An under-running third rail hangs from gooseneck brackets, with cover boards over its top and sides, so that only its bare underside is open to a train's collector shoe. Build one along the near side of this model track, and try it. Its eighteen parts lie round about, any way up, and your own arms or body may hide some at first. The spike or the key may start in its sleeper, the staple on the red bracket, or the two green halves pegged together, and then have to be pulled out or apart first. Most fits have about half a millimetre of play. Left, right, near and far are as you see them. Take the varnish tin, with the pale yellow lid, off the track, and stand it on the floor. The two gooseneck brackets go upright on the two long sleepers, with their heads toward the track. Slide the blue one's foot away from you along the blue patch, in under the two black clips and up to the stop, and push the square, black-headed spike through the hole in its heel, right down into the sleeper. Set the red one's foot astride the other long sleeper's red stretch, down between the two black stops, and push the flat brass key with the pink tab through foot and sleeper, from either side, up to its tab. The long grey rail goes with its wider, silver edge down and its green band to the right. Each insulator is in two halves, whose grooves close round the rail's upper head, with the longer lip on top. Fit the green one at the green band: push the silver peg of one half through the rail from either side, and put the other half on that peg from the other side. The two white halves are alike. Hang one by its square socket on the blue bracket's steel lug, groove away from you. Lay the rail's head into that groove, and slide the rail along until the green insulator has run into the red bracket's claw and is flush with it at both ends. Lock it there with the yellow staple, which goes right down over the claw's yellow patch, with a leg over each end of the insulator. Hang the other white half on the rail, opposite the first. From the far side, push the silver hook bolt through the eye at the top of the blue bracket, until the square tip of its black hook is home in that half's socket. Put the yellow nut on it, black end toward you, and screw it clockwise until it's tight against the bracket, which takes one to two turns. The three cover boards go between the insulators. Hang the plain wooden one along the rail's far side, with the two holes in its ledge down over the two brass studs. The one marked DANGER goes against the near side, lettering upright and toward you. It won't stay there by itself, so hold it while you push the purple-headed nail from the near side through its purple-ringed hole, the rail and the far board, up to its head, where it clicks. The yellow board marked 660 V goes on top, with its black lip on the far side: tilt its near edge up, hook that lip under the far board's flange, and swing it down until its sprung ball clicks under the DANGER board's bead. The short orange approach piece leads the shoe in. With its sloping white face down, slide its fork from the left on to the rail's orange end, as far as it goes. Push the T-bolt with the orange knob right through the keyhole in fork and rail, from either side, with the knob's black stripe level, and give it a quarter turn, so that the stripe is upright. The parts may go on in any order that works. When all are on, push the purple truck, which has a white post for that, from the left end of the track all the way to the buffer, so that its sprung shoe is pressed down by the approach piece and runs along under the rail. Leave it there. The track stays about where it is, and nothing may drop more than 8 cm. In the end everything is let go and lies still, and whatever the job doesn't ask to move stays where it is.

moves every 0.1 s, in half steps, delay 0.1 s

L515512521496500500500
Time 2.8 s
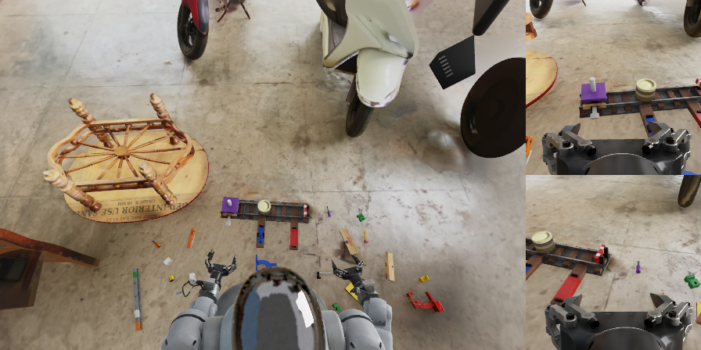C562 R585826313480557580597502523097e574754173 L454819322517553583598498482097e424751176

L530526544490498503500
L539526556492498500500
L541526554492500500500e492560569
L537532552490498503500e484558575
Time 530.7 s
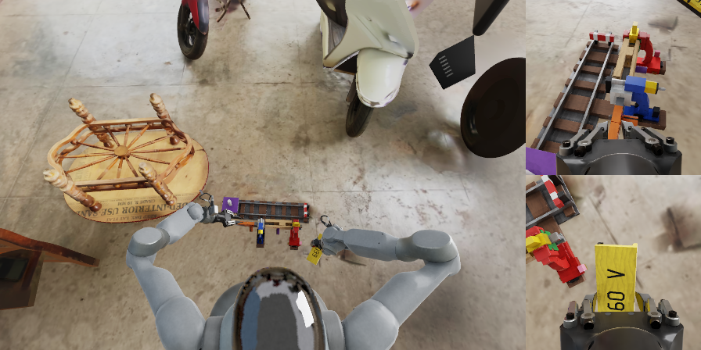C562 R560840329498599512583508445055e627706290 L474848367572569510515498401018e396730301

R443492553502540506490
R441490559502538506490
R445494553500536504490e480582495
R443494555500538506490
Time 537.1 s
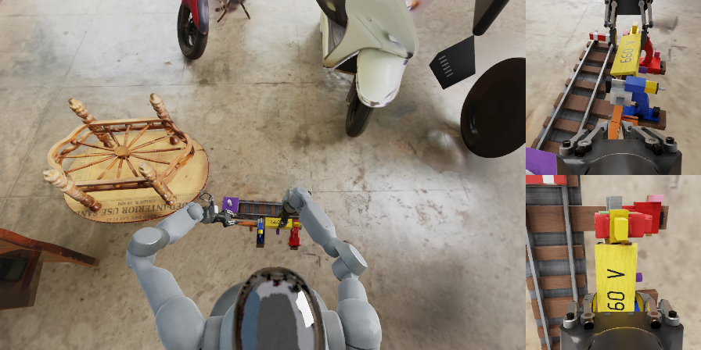C562 R519856368476597494492492401055e577765290 L474848367572569510515498401018e396730301

R502502498508500498490
R500502498508500500490
R500502498508500500490
R500502498506500500490
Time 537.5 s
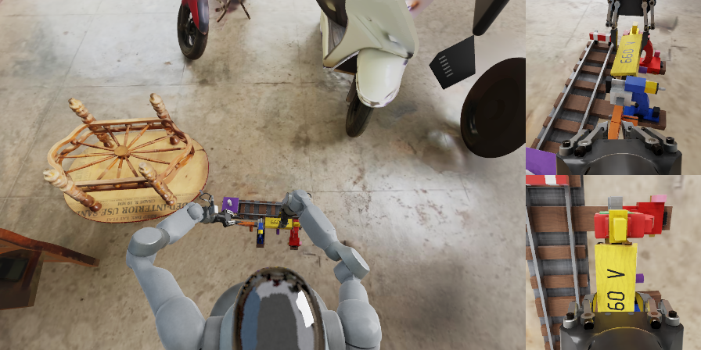C562 R519856368477597499492497400055e579767287 L474848367572569510515498401018e396730301

R500502498506500500490
R502504498508500500490
R500504498508498500490
R500502498506500500490
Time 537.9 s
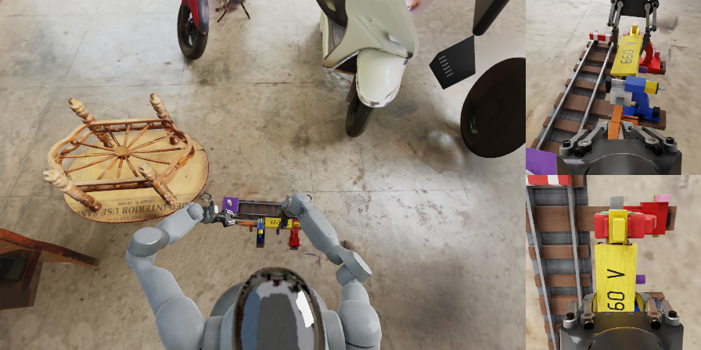C562 R519856368477597504492502400055e581768284 L474848367572569510515498401018e396730301

R500502500506500500490
R500502498508500500490
R502502498508500500490
R502502498506500500490
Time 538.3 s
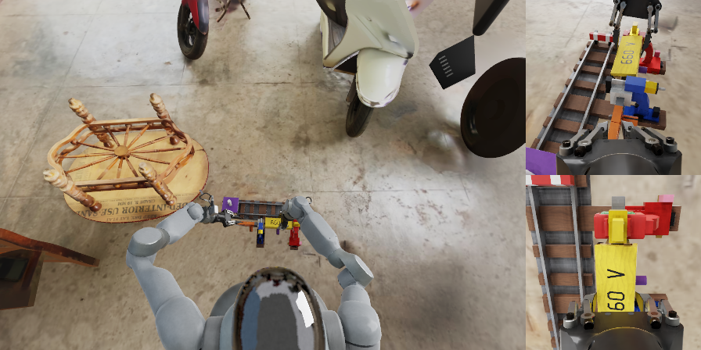C562 R519856368477597509492508401055e582770281 L474848367572569510515498401018e396730301

R500502500506500500490
R500504500508500498490e497512480
R500504500508500498490e497514478
R498502498508500500490
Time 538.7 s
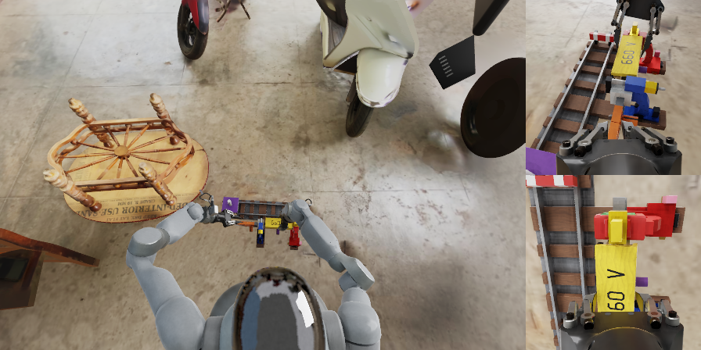C562 R519856368479597514492513401055e583771278 L474848367572569510515498401018e396730301

R498502498508500502490
R500504498506500500490
R500504498506500500490
R500504500508500500490
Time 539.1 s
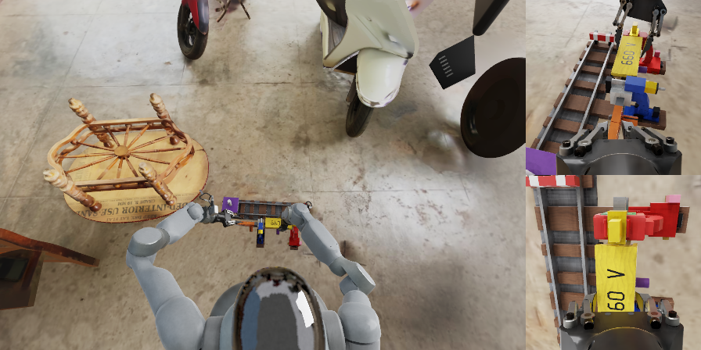C562 R519856368478596519492518402055e584773274 L474848367572569510515498401018e396730301

R500504498508500500490
R500504498506498500490
R500504498
R500504498
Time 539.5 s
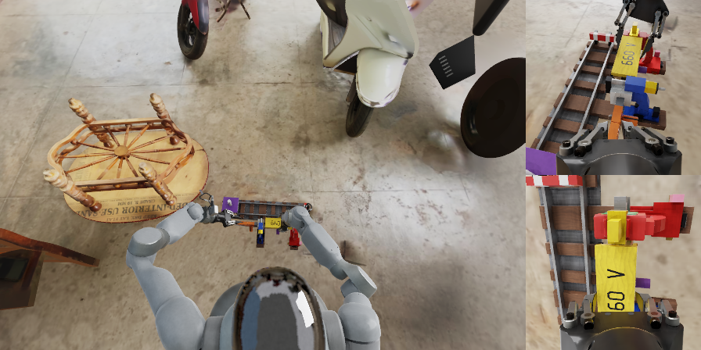C562 R519856368478595523493522403055e584774272 L474848367572569510515498401018e396730301

R500504498
R500504498
R500504498
R500504498
R500504498
R500504498
hold
R500502500
R500502500500500500514
R500502500500500500510
R500502500500500500508
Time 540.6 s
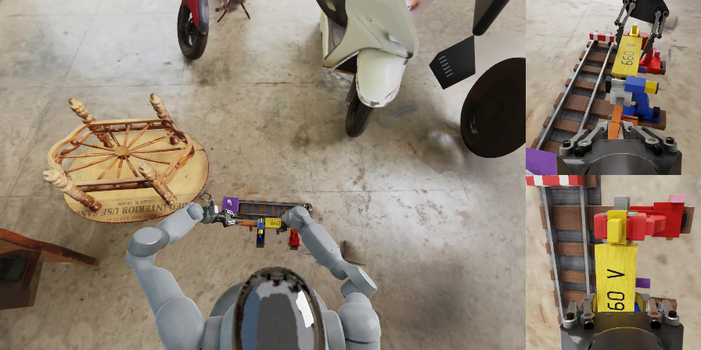C562 R519856368478595523493522403063e584774272 L474848367572569510515498401018e396730301

hold
hold
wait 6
R512474493502494498500 L483502513500490496516
R523446487504490496500 L463502526502480492516
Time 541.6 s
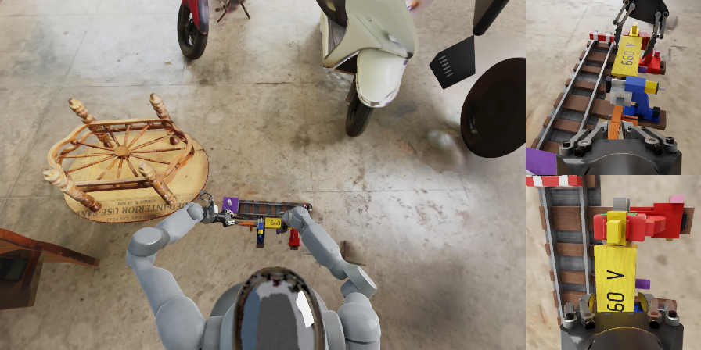C562 R519855367478595522494521403064e586773272 L474848368573567511517498401022e396730300

R530440490506490496500 L453506526502478494511
R534458494510480491500 L446506531502474496500
R540472494513468487500e541486486 L446502537502470494500
R544478494515464487500e543484484 L438506537502468494500
